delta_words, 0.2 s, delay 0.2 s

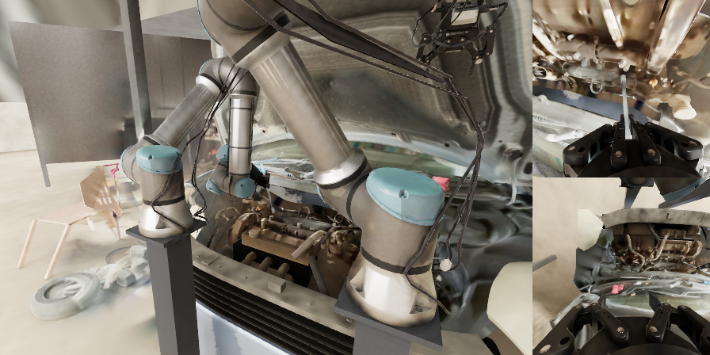R 465 -81 706, 24 88 41, -88 1 48, 88. L 2 362 1185, 53 62 58, -84 28 47, 11. Camera 346, 0 26 97, 100 0 0

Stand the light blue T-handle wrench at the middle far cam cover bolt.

L right 3 down 11 near 4 tipnear 1 tipright 2 close 11
